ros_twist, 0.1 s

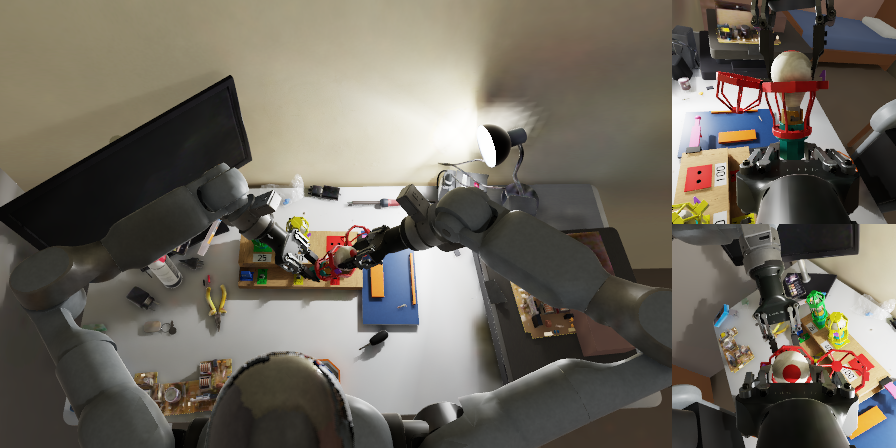R 389 -92 321, 5 68 -73, 83 -44 -35, 54. L 385 -32 238, -35 -66 -66, -94 27 22, 34. Camera -20 -39 1305, 44 -3 -90, -2 -100 2

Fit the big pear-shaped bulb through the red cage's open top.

right_twist: {linear: {x: -0.002, y: -0.020, z: 0.022}, angular: {x: 0.05, y: -0.09, z: 0.15}}
right_gripper: {position: 0.013}
left_twist: {linear: {x: -0.002, y: -0.004, z: 0.004}, angular: {x: 0.00, y: 0.00, z: 0.00}}
left_gripper: {position: 0.000}
